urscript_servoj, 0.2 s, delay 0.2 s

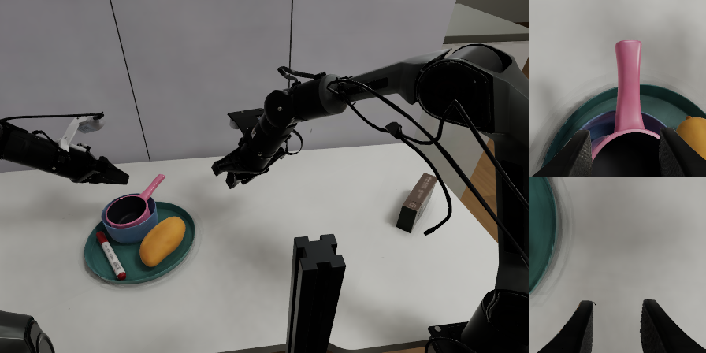R joints 40 114 -81 7 31 6, 369 25 126, 31 39 -87, 50 -84 -20, 26. L joints 21 118 -73 -55 62 86, 414 272 125, 28 -68 -68, -64 -66 40, 36. Camera -194 54 563, 79 -12 -61, -15 -99 0
servoj([0.6987, 1.9977, -1.4178, 0.1240, 0.5496, 0.1117]) # right
rq_move(188) # right
servoj([0.3603, 2.0511, -1.2702, -0.9578, 1.0751, 1.4987]) # left
rq_move(164) # left

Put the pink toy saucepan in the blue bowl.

rq_move(187) # right
servoj([0.3596, 2.0406, -1.2723, -0.9541, 1.0898, 1.4900]) # left
